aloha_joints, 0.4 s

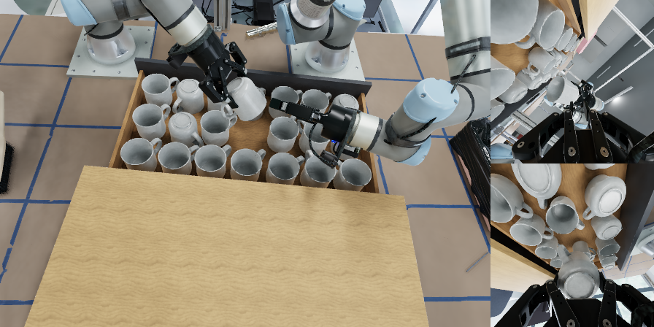R joints 112 -94 131 -157 -62 147, 360 53 215, 23 60 -76, -90 44 7, 73. L joints -74 -113 -101 -144 38 48, 411 129 246, -37 -93 -2, 59 -25 77, 27. Camera 878 14 795, -49 7 -87, 2 100 7
[-1.298, -1.967, -1.770, -2.521, 0.665, 0.843, 0.30, 1.956, -1.638, 2.279, -2.746, -1.076, 2.561, 0.83]

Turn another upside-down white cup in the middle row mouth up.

[-1.312, -2.086, -1.745, -2.720, 0.660, 1.222, 0.30, 1.836, -1.591, 2.448, -3.152, -0.837, 2.733, 0.38]
